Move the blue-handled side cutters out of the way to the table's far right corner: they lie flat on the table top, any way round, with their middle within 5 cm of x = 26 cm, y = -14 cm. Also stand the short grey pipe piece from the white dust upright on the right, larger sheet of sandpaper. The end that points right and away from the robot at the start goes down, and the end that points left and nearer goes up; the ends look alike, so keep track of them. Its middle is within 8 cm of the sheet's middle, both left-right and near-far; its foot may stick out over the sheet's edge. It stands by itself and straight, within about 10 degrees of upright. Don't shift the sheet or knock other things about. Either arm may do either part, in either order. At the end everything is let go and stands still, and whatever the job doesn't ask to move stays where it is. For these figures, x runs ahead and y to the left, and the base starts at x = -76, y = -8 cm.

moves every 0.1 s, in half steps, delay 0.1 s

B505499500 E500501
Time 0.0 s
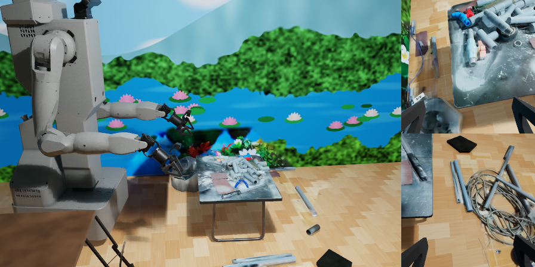C520 R477683627576563485496482402089e327649643 L487683769578562501490515402089e336649773 E500551

B510499504
R496504502 B515498507
B518498507
B519497508
B519497508
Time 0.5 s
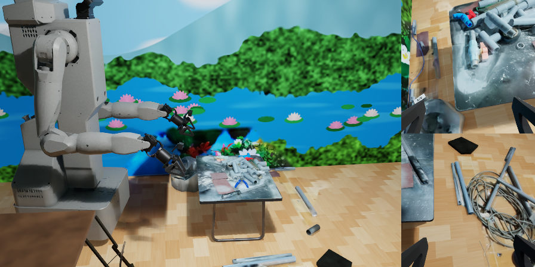C520 R481683628576563486497482402089e331649643 L489683770578562502491515402089e338649773 E500551

B519497508
B519497508
B519497508
B519497508
B519497508
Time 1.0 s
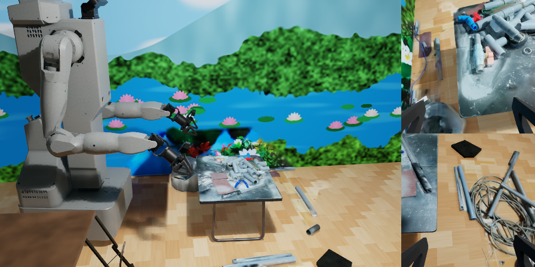C520 R488683630576563487499482402089e338649642 L494683772578562504493515401089e343649772 E500551

B519496508
B520496508
B520496508
B520497508
B519497508
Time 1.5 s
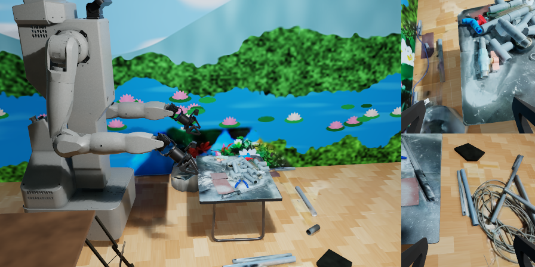C520 R496683632577563489501482402089e345649641 L498683775578562506495515401089e347649771 E500551

B519497508
B519497508
B519497508
B519496508
B519496508
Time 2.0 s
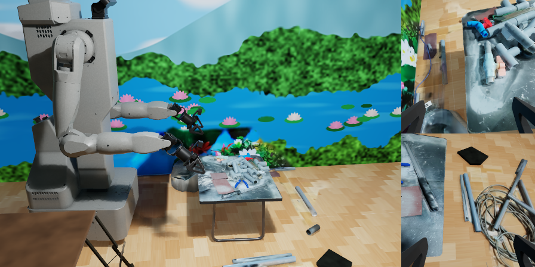C520 R503683635577563491503482402089e353649640 L503683777578562507497515401089e352649771 E500551

B519496508
B519497508
B519497508
B519497508
B519497508
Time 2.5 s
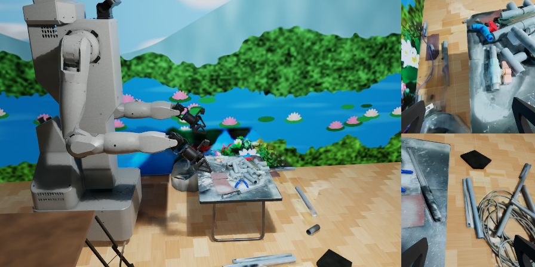C520 R512683638577563492506482402089e361649639 L508683780578562509500515401089e357649770 E500551

B520497508
B520497508
B520497508
B519497508
B519497508
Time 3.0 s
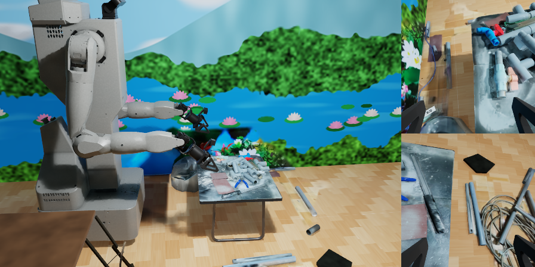C520 R518683640577563494508482402089e368649639 L512683783577562511502515401089e361649769 E500551

B519497508
B519497508
B519497509
B519497508
B519497508
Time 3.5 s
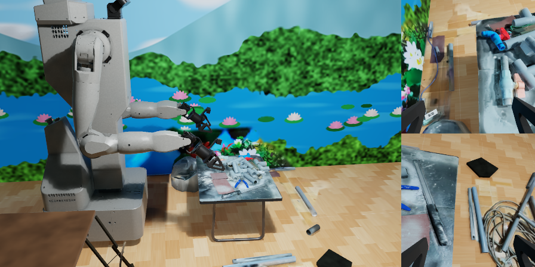C520 R526683643577563496510482402089e375649639 L516683786577562512504515401089e366649769 E500551

B519497508
B519497508
B519497508
B519498508
B520498508
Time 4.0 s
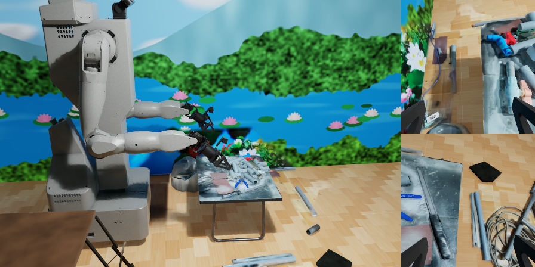C520 R534683647577563498512482402089e384649638 L521683789577562514506515401089e371649768 E500551

B520498508
B520498508
B520498508
B519499508
B519499508
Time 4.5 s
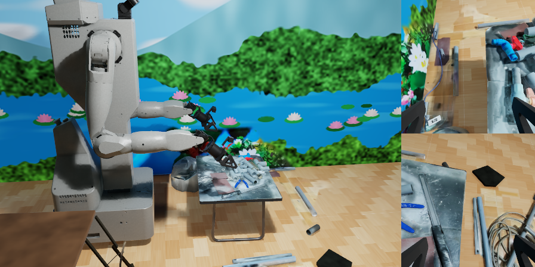C520 R541683650577563499514482403089e390649638 L525683791576562516508515401089e375649768 E500551

B519499508
B519499509
B520499508
B520499508
B520499508
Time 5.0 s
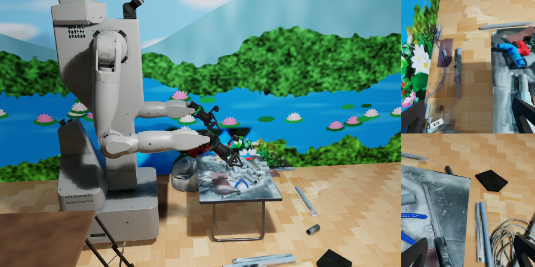C520 R548683654577563501516482403089e399649639 L529683795576562518510515402089e380649768 E500551

B520499508
B519499508
B519499508
B519499508
B520499508
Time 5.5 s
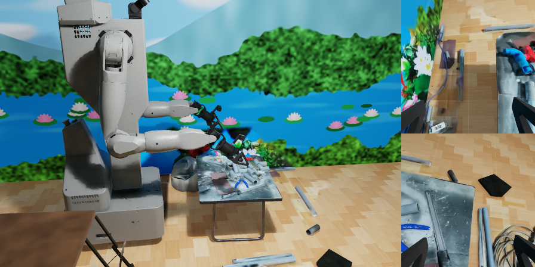C520 R555683657577563503518482403089e406649639 L533683798576562519513515402089e385649768 E500551

B520499509
B520499508
B515499506
B510500503
B505500501
